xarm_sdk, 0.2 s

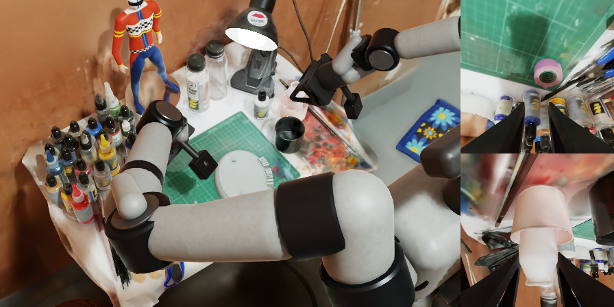R 479 -211 76, 57 29 -77, -46 89 0, 37. L 516 128 81, 31 10 -94, -33 94 -1, 25. Camera -152 451 1105, 46 -35 -81, -60 -80 0
right.set_servo_cartesian([478.7, -211.0, 75.6, -179.9, 39.9, -152.9])
right.set_gripper_position(348)
left.set_servo_cartesian([515.8, 128.1, 80.7, -179.6, 19.1, -160.6])
left.set_gripper_position(240)

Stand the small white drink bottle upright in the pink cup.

right.set_servo_cartesian([478.4, -208.2, 73.5, -180.0, 39.9, -152.8])
right.set_gripper_position(479)
left.set_servo_cartesian([516.0, 128.1, 80.9, -179.6, 19.2, -160.6])
left.set_gripper_position(248)
